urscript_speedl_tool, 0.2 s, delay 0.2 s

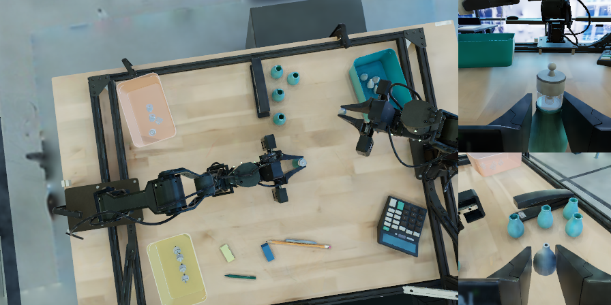R 299 874 160, -82 48 31, 35 0 94, 19. L 195 951 30, 97 11 21, 21 2 -98, 22. Camera 1009, 0 100 6, 100 0 0

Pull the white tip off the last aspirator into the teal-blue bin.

speedl(in_tool([-0.110, 0.171, -0.089, -0.54, -0.19, 0.36]), a=5) # right
rq_move(237) # right
speedl(in_tool([0.000, 0.000, 0.000, 0.00, 0.00, 0.00]), a=5) # left
rq_move(234) # left
